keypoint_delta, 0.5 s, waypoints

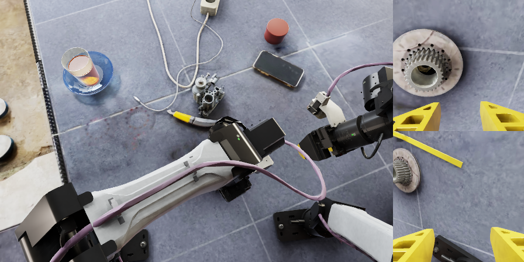R 265 582 144, -46 88 -6, 82 45 35, 49. L 73 608 69, 10 99 -10, 49 -14 -86, 35. Camera 694, 0 95 30, 100 0 0

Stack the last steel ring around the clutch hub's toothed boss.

R500500500504502502496498499 L447441483504508545508493538
